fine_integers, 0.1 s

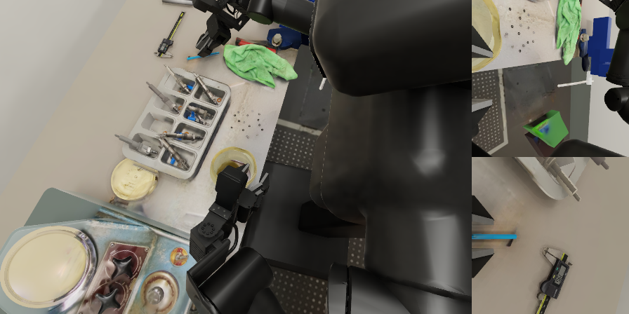R 435 -393 36, 61 30 -73, 45 -89 0, 26. L 159 37 143, -29 -82 -49, -96 27 12, 45. Camera 172 185 701, 7 -31 -95, -97 -23 0
43528,-39279,3566,-27010,-6380,-10691,2573,15901,3695,14276,13597,-16668,6540,4514

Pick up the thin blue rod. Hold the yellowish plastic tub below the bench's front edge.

43532,-39272,3361,-27000,-6363,-10706,2522,15905,3684,13970,13600,-16676,6546,4517
